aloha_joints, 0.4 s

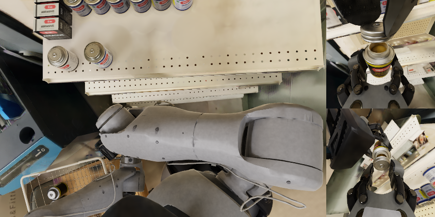R joints -94 82 125 -113 36 -32 44, 349 -79 2, 21 7 -98, 98 -1 21, 43. L joints 157 80 -128 -125 -40 49 73, 369 -81 -75, 69 -73 2, -71 -68 -18, 67. Camera 204 -217 715, 13 5 -99, -70 -70 -13
[2.737, 1.392, -2.233, -2.176, -0.698, 0.848, 1.270, 0.56, -1.635, 1.424, 2.181, -1.966, 0.626, -0.565, 0.760, 0.36]

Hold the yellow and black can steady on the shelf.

[2.734, 1.395, -2.230, -2.176, -0.706, 0.845, 1.277, 0.22, -1.651, 1.436, 2.180, -1.960, 0.621, -0.573, 0.760, 0.00]
